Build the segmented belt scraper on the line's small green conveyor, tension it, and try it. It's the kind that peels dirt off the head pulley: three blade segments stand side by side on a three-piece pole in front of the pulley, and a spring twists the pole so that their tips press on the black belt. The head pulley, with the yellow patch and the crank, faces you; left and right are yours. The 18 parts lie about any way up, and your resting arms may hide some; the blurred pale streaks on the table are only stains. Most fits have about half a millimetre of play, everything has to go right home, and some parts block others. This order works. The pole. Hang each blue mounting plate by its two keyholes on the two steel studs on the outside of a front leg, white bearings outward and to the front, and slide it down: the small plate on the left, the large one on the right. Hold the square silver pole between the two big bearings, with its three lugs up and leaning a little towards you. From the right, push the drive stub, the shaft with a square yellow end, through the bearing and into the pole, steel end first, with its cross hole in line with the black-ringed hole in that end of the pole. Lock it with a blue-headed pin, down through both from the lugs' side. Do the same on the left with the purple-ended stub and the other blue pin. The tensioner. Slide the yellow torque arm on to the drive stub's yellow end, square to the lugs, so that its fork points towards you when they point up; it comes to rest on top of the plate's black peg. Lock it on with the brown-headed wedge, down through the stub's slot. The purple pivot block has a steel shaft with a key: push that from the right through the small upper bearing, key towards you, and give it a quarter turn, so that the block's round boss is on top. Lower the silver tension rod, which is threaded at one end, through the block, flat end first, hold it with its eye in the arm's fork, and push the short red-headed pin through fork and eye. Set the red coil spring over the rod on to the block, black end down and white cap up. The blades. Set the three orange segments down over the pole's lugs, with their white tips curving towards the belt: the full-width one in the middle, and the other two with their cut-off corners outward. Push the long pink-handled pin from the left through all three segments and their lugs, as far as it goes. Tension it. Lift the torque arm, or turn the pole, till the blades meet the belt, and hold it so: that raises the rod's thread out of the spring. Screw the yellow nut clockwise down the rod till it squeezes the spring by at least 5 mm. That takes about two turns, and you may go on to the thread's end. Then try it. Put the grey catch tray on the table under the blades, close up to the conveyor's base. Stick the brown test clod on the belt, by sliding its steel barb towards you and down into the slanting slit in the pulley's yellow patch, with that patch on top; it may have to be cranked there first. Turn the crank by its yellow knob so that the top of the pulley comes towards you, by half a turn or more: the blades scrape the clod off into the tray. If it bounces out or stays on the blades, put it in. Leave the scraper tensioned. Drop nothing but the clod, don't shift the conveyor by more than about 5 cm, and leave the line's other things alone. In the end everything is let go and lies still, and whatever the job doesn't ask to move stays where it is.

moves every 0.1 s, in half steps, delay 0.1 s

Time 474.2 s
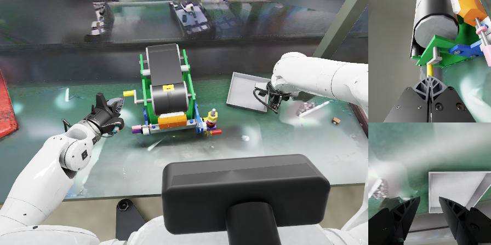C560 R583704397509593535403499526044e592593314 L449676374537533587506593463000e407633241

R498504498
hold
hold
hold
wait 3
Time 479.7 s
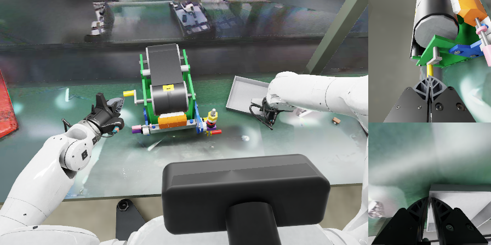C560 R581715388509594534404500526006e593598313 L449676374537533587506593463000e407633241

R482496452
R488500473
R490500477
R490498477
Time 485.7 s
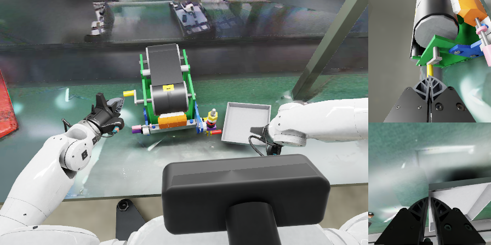C560 R571704352507593536402500521003e612585302 L449676374537533587506593463000e407633241

R428542342498464502497e459502535
R437532325496464506497e455504535
R452516338492470505497e460504529
R474504390494482504497e472502520
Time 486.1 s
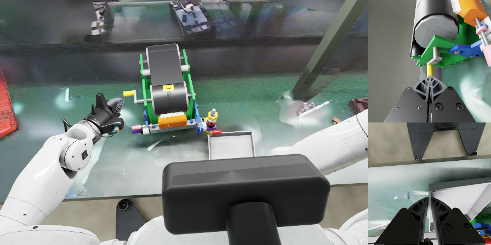C560 R558709324497593538400497499003e605585307 L449676374537533587506593463000e407633241

R492502449496492502497e487500509
R501504484
R502502496
R502502498
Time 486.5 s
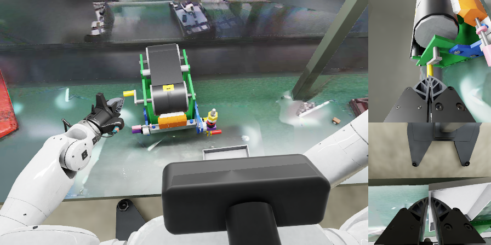C560 R556709314493593535400495494003e602585310 L449676374537533587506593463000e407633241

R502502498
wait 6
R483502511500496500497e485504509
R431504537502486498497e450512530
R355502559504476500497e408524547
R299494553504470506497e384532549
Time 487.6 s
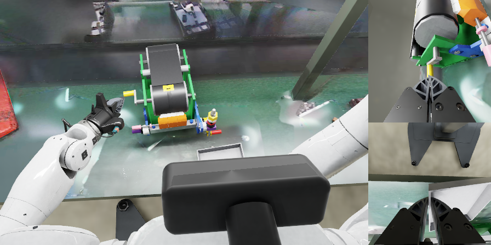C560 R548710318493594534401497488003e595586313 L449676374537533587506593463000e407633241

R291486526501474510497e385532537
R347486504499482508497e418524522
R428492497500492504497e463512507
R484498499
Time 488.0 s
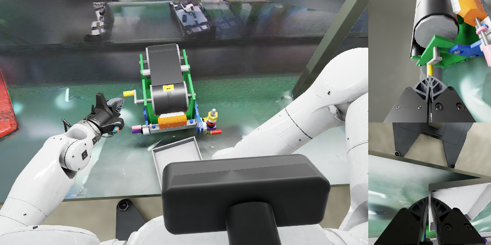C560 R515709323483593533404493472003e577591319 L449676374537533587506593463000e407633241

hold
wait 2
R497506514
R496512522
R496514524
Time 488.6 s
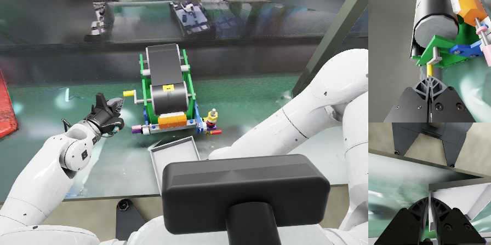C560 R514709324484593533404493472003e576592320 L449676374537533587506593463000e407633241

R495508512
R497506510
R495506510
R497506512
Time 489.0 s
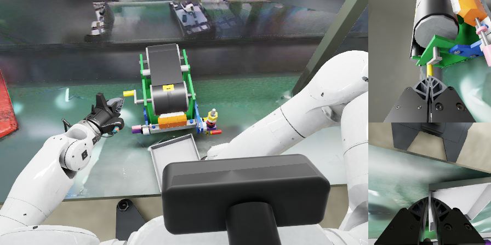C560 R513711328484593533404493473003e576593320 L449676374537533587506593463000e407633241

R495506510
R497506510
R497506510
R497506508
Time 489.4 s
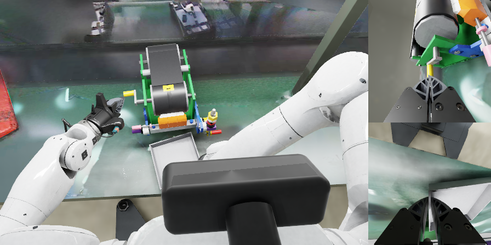C560 R513712330483593533404493472003e575594320 L449676374537533587506593463000e407633241

R500504504
hold
R504502498
R504502498
R502502498
R502502498
R504502498
R504502498
R504502498
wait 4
R502502500498508506497
R500502500495516512497
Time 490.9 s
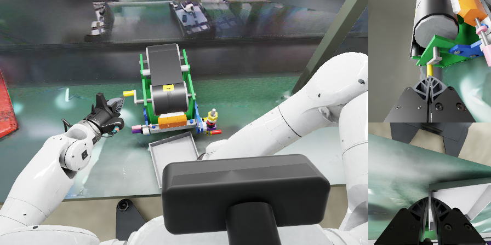C560 R513713330483593533404492473003e576594319 L449676374537533587506593463000e407633241

R496500502495518514497
R488496505497518516497
R490494505497510510497
R492494503
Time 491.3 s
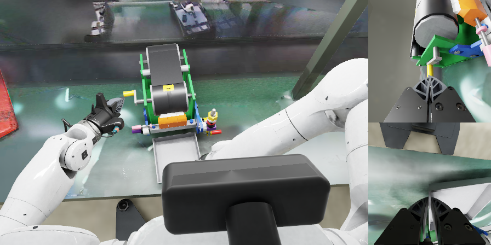C560 R513714330480593532403484485003e580597318 L449676374537533587506593463000e407633241

R492494505
R491494507
R492494505
R492494505
R492494505
R492494505
R492494505
R492494505
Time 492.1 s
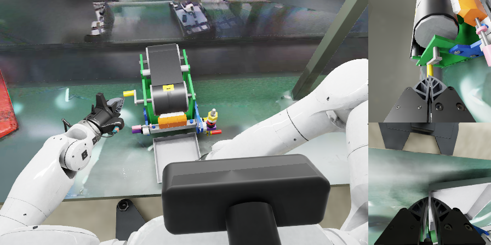C560 R513714330479593531403483485003e580597318 L449676374537533587506593463000e407633241

R494496504
R498496504
R498498504
R498498502
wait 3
R497502508
R495506514502500502497
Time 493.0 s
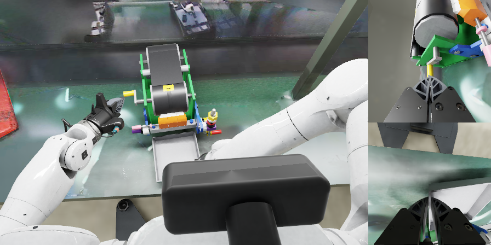C560 R512713331479592532403483485003e580597318 L449676374537533587506593463000e407633241

R497510516
R497512512
R495510514
R495510514500500502497
